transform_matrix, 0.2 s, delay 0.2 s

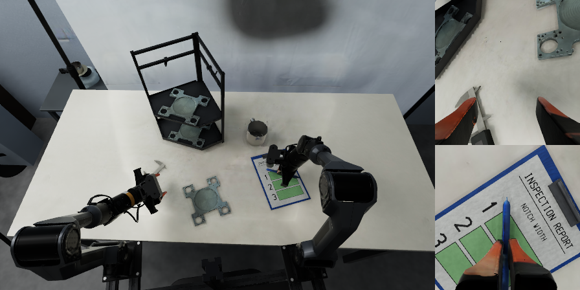R 311 -257 41, 8 20 -98, 95 -30 2, 8. L 249 200 54, 60 -44 -67, -80 -38 -46, 64. Camera -102 -38 920, 52 2 -86, 2 -100 -2
right matrix: 0.294 0.952 0.079 0.311 0.932 -0.304 0.197 -0.257 0.212 0.016 -0.977 0.041; gripper: 0.008
left matrix: 0.056 -0.800 0.598 0.249 -0.813 -0.384 -0.438 0.200 0.580 -0.461 -0.671 0.054; gripper: 0.064

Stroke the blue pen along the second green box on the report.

right matrix: -0.095 0.984 0.150 0.298 0.967 0.127 -0.221 -0.253 -0.237 0.125 -0.964 0.062; gripper: 0.000
left matrix: 0.182 -0.923 0.338 0.236 -0.522 -0.382 -0.763 0.150 0.834 -0.038 -0.551 0.048; gripper: 0.065
